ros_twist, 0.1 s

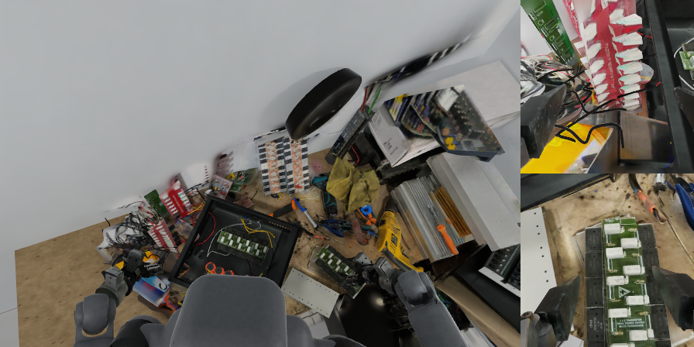R 322 -333 103, 35 48 -80, 81 -58 0, 65. L 301 333 188, 78 -21 -59, -27 -96 -2, 88. Camera 0 -32 1351, 48 2 -88, 8 -100 2

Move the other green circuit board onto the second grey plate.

right_twist: {linear: {x: -0.005, y: -0.032, z: -0.013}, angular: {x: 0.02, y: 0.00, z: -0.03}}
right_gripper: {position: 0.066}
left_twist: {linear: {x: 0.000, y: 0.000, z: 0.000}, angular: {x: 0.00, y: 0.00, z: 0.00}}
left_gripper: {position: 0.088}
